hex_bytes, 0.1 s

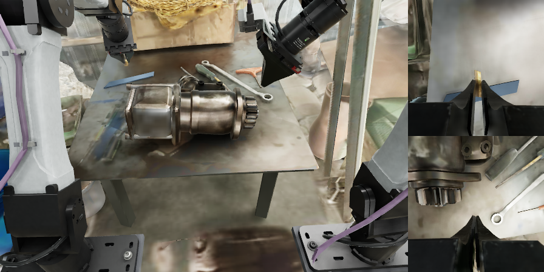R 126 325 520, -64 76 14, 3 -15 99, 0. L -237 370 727, -13 72 68, 98 0 19, 8. Camera 428, -2 69 73, 100 2 0

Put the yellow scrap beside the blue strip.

800800800800800800FFF7DA7FD8238097F7808FFF
